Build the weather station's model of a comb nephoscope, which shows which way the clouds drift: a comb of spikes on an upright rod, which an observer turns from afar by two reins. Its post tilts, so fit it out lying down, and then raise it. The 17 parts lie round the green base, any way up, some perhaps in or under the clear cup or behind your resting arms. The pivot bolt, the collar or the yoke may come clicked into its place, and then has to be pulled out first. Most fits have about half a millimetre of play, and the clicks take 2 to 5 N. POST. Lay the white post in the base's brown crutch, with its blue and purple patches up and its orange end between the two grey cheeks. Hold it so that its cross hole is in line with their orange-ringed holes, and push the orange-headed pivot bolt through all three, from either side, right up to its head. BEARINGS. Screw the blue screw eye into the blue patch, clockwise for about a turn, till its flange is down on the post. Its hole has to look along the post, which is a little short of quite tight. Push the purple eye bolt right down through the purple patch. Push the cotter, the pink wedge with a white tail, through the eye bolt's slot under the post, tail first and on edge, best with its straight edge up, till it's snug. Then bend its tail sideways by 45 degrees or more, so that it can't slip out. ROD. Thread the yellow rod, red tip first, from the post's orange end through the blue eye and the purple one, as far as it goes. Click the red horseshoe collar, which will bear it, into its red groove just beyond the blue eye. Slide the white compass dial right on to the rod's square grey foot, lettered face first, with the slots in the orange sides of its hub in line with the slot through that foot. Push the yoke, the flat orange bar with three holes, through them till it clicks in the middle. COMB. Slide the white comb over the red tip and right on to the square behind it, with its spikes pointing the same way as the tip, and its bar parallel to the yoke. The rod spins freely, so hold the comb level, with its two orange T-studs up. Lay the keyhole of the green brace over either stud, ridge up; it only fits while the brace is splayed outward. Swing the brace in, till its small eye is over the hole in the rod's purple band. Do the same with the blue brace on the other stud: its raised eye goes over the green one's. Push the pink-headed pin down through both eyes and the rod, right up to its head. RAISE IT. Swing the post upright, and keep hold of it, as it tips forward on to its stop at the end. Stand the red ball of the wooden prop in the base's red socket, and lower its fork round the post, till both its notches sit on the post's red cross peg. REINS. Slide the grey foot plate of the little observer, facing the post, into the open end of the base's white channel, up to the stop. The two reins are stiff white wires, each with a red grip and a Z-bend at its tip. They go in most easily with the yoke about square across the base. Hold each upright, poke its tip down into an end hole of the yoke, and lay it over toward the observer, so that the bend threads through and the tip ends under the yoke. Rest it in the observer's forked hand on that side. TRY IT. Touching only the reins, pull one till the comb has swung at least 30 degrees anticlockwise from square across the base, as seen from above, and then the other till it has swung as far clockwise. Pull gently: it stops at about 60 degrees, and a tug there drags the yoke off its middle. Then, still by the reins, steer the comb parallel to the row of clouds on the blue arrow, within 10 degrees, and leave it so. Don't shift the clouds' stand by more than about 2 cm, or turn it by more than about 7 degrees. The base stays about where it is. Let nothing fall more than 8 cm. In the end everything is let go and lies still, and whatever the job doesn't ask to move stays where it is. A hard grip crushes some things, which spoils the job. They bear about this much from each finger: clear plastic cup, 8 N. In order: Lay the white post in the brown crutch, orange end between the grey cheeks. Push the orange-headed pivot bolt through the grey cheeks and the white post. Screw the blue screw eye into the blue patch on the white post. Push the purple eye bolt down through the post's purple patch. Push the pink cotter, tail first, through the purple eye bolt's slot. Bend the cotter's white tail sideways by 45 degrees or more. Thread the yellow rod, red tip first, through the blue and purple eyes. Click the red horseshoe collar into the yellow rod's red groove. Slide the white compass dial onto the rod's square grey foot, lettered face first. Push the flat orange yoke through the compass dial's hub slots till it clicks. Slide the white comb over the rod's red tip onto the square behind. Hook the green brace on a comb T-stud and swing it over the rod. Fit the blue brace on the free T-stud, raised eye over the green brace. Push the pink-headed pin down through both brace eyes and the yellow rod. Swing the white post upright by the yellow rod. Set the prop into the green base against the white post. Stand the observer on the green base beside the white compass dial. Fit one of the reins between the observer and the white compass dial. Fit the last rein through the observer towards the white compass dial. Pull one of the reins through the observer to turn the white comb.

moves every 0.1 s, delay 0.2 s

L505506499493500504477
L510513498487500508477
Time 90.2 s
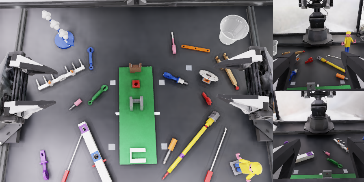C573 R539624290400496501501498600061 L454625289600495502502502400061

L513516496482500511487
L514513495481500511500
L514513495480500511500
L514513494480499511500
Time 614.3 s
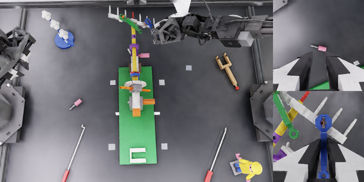C573 R510676353434563541571534562007 L425651309498600499550502586016

R498506498
R498506496
R498506495
R497506495
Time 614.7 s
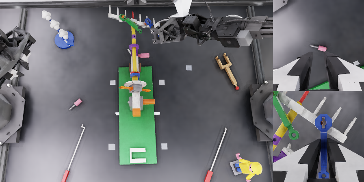C573 R510676353434563541572536560007 L425651309498600499550502586016

R496505495
R495505496
R495505498
R497506498
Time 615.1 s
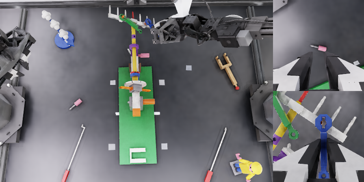C573 R510676353434563542572537559007 L425651309498600499550502586016

R498507498
R497506497
R496505497
R497505497
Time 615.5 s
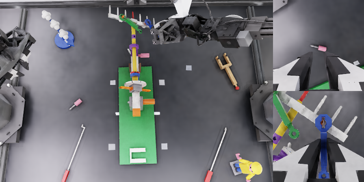C573 R510677353434563541572536560007 L425651309498600499550502586016

R497505497
R497505497
R497505497
R497505497
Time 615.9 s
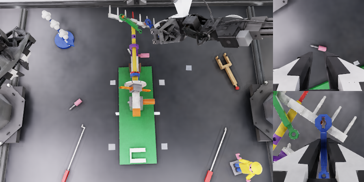C573 R510676353434563541572537559007 L425651309498600499550502586016

R496504497
R497502498
R498501499
hold
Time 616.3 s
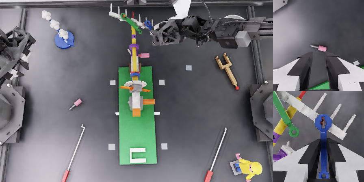C573 R510678352434564541572536560007 L425651309498600499550502586016

hold
hold
R498499503501500501493
R497498505
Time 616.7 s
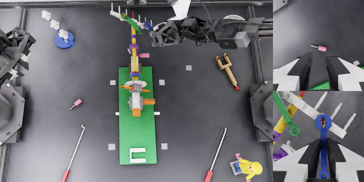C573 R510678352434564540572536560007 L425651309498600499550502586016

R498500503
R499501501
hold
hold
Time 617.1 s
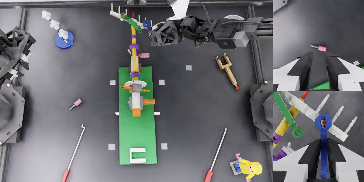C573 R509678352434563541571535561007 L425651309498600499550502586016

R501499501
R501499501
R501499502
R501499502
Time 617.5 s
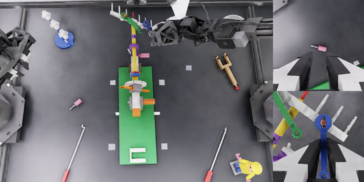C573 R509678353434563541571536561007 L425651309498600499550502586016

R501499502
hold
R501498502
hold
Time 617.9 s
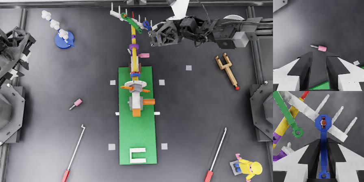C573 R509678352434563541571535561007 L425651309498600499550502586016

R501500501499501505493
R502498502499501511493
R504501501500500513493
R506504500500500512493
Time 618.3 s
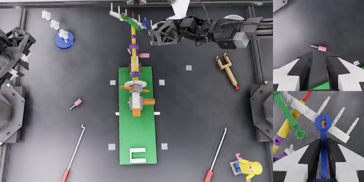C573 R508677353431560541570540559007 L425651309498600499550502586016

R505506499500500507493
R505506498
R504507497
R505508498
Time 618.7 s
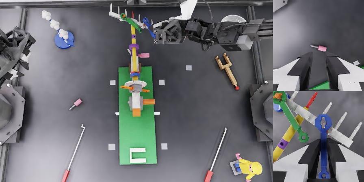C573 R508676353424549541564549560007 L425651309498600499550502586016

R505508498
R504507498
R503505499
R502503500
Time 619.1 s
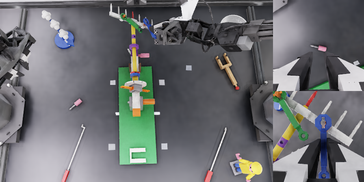C573 R508677353423550541564549560007 L425651309498600499550502586016

R502502500
hold
hold
hold
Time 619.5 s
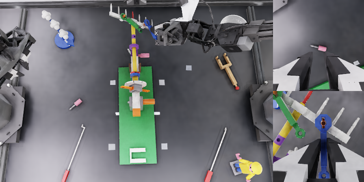C573 R509678353424550541564549559007 L425651309498600499550502586016

hold
R499502499500499497493
R499504499500498494493
R497503497500498495493
R495499497
R493498498
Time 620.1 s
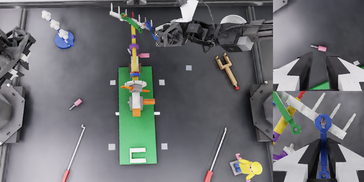C573 R510680353426554540566546559007 L425651309498600499550502586016

R492497498
R493498499
R495497500
R496497499
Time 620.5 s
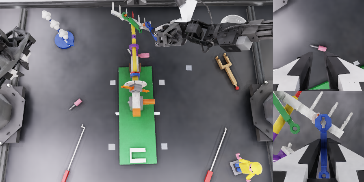C573 R510680353427555540567546559007 L425651309498600499550502586016

R496498497
R495497497
R494497497
R494497497
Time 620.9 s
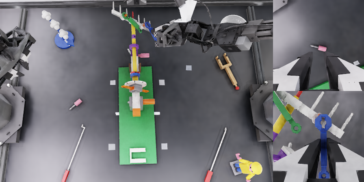C573 R510680353427555540566546559007 L425651309498600499550502586016

R494497499
R495497500
R496498500
R496497500
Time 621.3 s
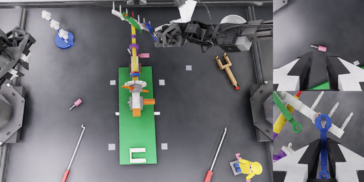C573 R510680352427555540567545559007 L425651309498600499550502586016

R495497499
R495496498
R496496499
R496496499
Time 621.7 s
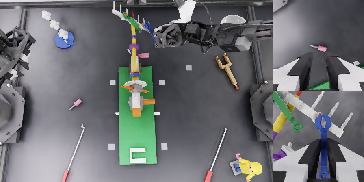C573 R510681352427555540566545559007 L425651309498600499550502586016

R496496499
R495496498
R496496499
R495496498
R496497498
R497498499
R499498500
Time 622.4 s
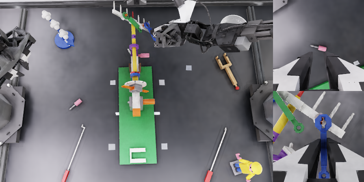C573 R509680352426555540566545560007 L425651309498600499550502586016

hold
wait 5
R499500503
R498499505501501501493
R498501504
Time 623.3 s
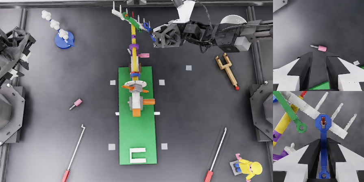C573 R509680352426555540566545560007 L425651309498600499550502586016

R499503501500500500493
R500505499
R500504499
R500503501
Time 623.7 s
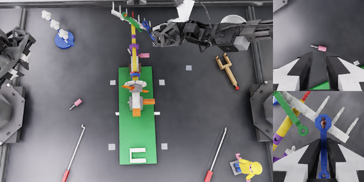C573 R508679353426554540565545561007 L425651309498600499550502586016

R500502502
R501503502
R501503502
R501503503
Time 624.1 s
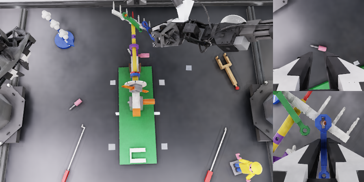C573 R508679352425554540565545562007 L425651309498600499550502586016

R501502503
R502503503
R501502502
R501502501
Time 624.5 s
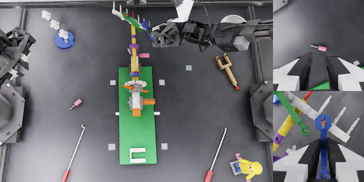C573 R508679352425554539565545562007 L425651309498600499550502586016

R501502501
R501501501
hold
hold
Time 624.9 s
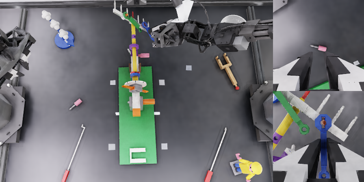C573 R508680352426554539565545561007 L425651309498600499550502586016

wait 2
R501500500499501505493
R502500501499501510493
R505500501499500512493
R507503500499500512493
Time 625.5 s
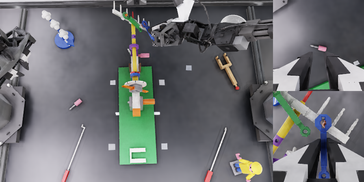C573 R507679353424551540564548560007 L425651309498600499550502586016

R505503498499499507493
R504504497
R503504497
R503504497
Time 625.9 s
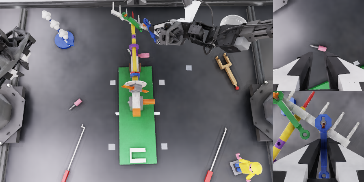C573 R508678354418541540557556560007 L425651309498600499550502586016

R503505497
R503505497
R502503498
R501501498
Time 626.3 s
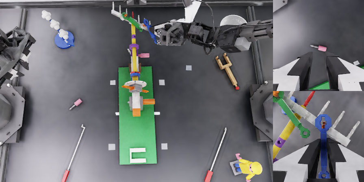C573 R508679354418541539557557560007 L425651309498600499550502586016

hold
hold
hold
hold
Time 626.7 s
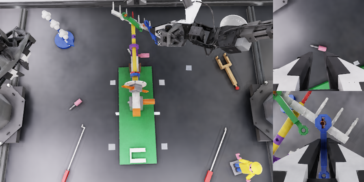C573 R509680353418542539557556560007 L425651309498600499550502586016

hold
R499502499500500498493
R498505497500499495493
R496504495500499496493
R493499493
R491496495
R491496498501498500493
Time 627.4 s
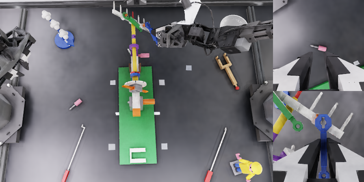C573 R510682353420546539560555558007 L425651309498600499550502586016

R494497501
R497498504
R498500501
R497500499
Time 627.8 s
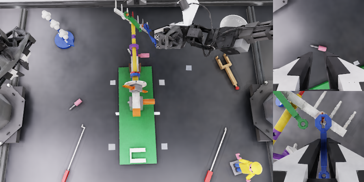C573 R509682351420546538559554560007 L425651309498600499550502586016

R497498499
R496498499
R496498500
R495497502
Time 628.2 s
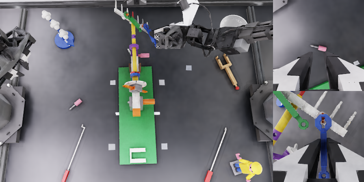C573 R508682352420546538559555559007 L425651309498600499550502586016

R496498502
R498500503
R497500501
R496499500
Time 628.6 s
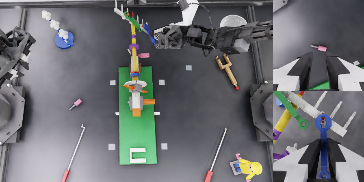C573 R508682351420546538559554560007 L425651309498600499550502586016

R497498500
R497498500
R497498500
R497498500
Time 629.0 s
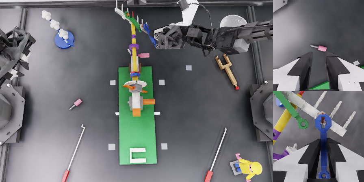C573 R508682352420546538559554559007 L425651309498600499550502586016

R497498500
R497498500
R497499500
R497499500
R498499500
R498499499
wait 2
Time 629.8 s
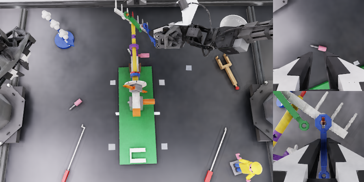C573 R508681352420546538559554560007 L425651309498600499550502586016

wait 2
R499499503501501501493
R499500506
R499499506
R499501502
R500502499
hold
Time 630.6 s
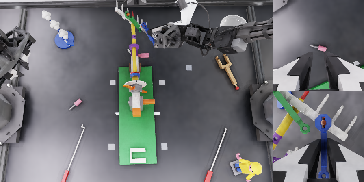C573 R507681352419545538559554560007 L425651309498600499550502586016

hold
R501500500
R501499502
hold
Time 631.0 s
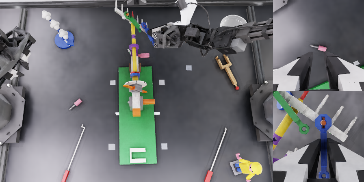C573 R507682353420545539559554560007 L425651309498600499550502586016

R501499502
R502500502
R502499502
R502500502
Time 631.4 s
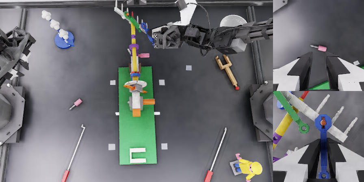C573 R507682352419545539559554561007 L425651309498600499550502586016

R501499502
R501499502
R501499502
R501499502
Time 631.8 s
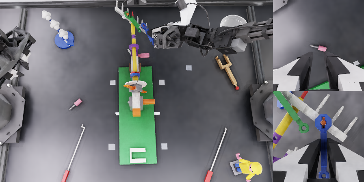C573 R507682352419545538559554560007 L425651309498600499550502586016

hold
hold
hold
R501499500500500505493
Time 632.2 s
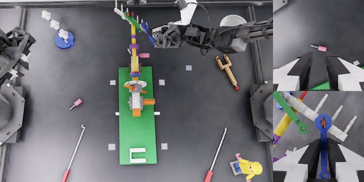C573 R507682353420545539559554560007 L425651309498600499550502586016

R502499501500500509493
R505501501499500512493
R506505500499500511493
R506507499499500507493
R504507498
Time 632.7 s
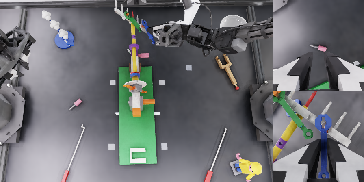C573 R507679354415534539552561560007 L425651309498600499550502586016

R503507497
R503507498
R503507498
R504508497
